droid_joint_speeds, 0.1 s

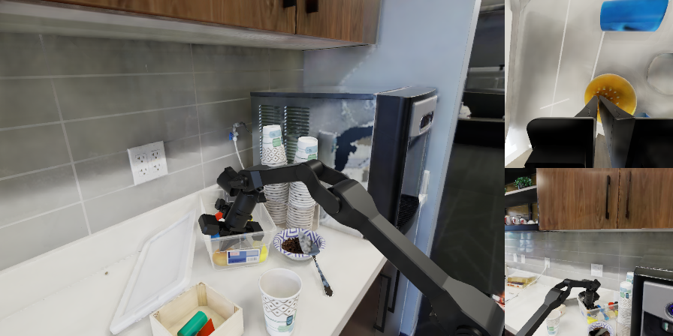R joints -6 150 131 -50 -18 23, 583 -3 41, 36 28 -89, -35 -85 -40, 2. Camera 43 453 513, 64 -70 -32, -75 -66 -4

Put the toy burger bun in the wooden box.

[-0.01, 0.07, 0.12, 0.08, 0.10, -0.34, 0.95]
